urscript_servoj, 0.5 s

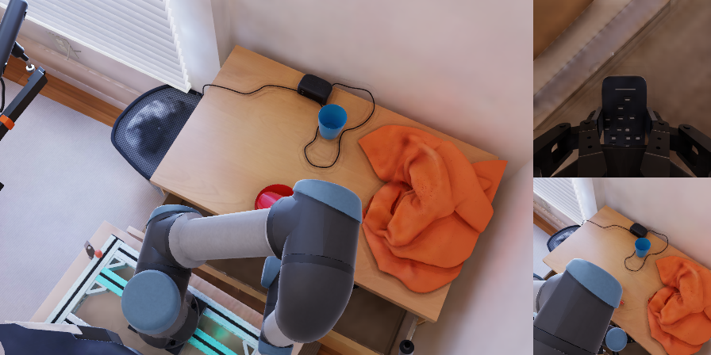R joints -253 -44 141 -181 -88 149, 234 -278 -158, 0 11 -99, 67 74 8, 44. Camera -46 -288 1323, 34 18 -93, 47 -89 0
servoj([-4.4109, -0.7697, 2.4522, -3.1530, -1.5384, 2.6038])
rq_move(124)

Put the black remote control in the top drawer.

servoj([-4.3792, -0.6998, 2.4353, -3.2390, -1.6068, 2.7066])
rq_move(74)
